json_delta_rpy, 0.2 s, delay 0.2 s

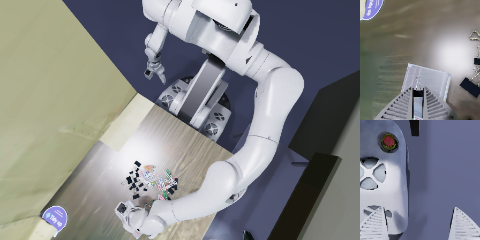R -17 -331 -233, 9 0 -100, 1 -100 0, 119. L 730 47 50, 40 -27 -88, -91 -3 -41, 16. Base. Camera 343 104 1047, -15 -10 -98, -55 83 0

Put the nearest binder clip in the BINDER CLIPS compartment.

{"left": {"position": {"x": -0.4, "y": 0.0, "z": -0.7}, "rotation": {"roll": 0.1, "pitch": 0.1, "yaw": -0.1}, "grip": 0.09}}
